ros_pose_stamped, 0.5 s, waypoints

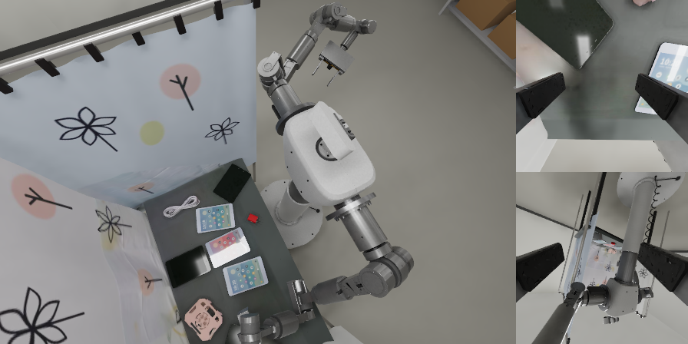R -364 -491 239, 82 38 -42, -51 83 -24, 94. L 484 431 118, 3 2 -100, -1 -100 -2, 94. Camera 346 200 1302, -14 -31 -94, -90 43 0
right_pose: {position: {x: -0.3639, y: -0.4911, z: 0.2388}, orientation: {x: -0.289, y: 0.793, z: 0.047, w: 0.534}}
right_gripper: {position: 0.0938}
left_pose: {position: {x: 0.4841, y: 0.4308, z: 0.1175}, orientation: {x: -1.000, y: 0.006, z: -0.014, w: 0.009}}
left_gripper: {position: 0.0937}

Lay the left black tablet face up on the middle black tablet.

right_pose: {position: {x: -0.3229, y: -0.3435, z: 0.2133}, orientation: {x: -0.306, y: 0.767, z: -0.016, w: 0.564}}
left_pose: {position: {x: 0.4841, y: 0.4308, z: 0.1175}, orientation: {x: -1.000, y: 0.006, z: -0.013, w: 0.009}}
